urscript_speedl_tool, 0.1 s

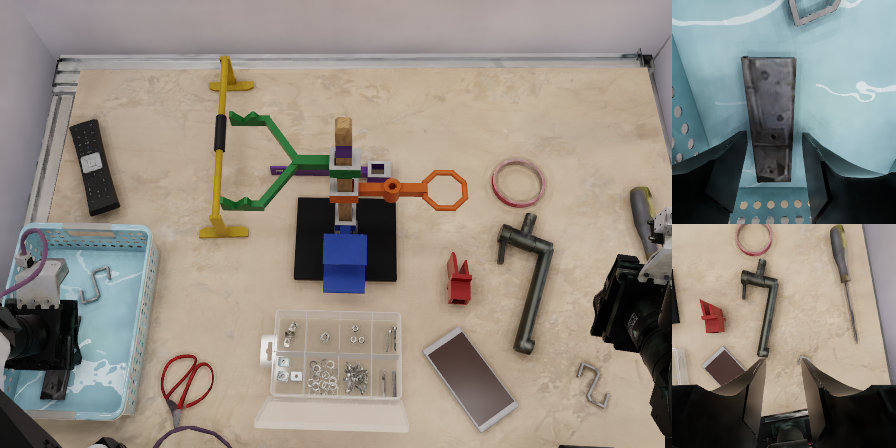R 326 725 213, 11 66 74, 99 0 -15, 35. L -448 961 203, 2 95 31, 100 -1 -4, 49. Camera 983, -2 92 40, 100 2 0

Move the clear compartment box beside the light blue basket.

speedl(in_tool([0.000, 0.000, 0.000, 0.00, 0.00, 0.00]), a=5) # right
rq_move(156) # right
speedl(in_tool([0.062, -0.009, -0.174, 0.04, 0.03, 0.01]), a=5) # left
rq_move(114) # left
